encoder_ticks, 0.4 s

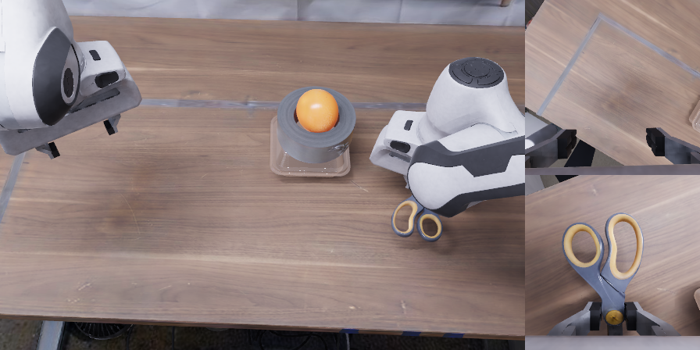R joints -44 32 40 -129 -40 148 -86, 527 -256 72, 0 0 -100, 38 93 0, 24. L joints -16 1 20 -135 -1 136 19, 499 294 222, 0 0 -100, 52 -85 0, 77. Camera 7 6 872, 56 2 -83, 3 -100 0
1542,2413,2501,579,1588,3737,1073,24,1871,2062,2276,508,2040,3601,2265,77

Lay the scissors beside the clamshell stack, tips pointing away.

1603,2594,2494,849,1552,3607,834,0,1871,2062,2276,508,2040,3601,2265,78
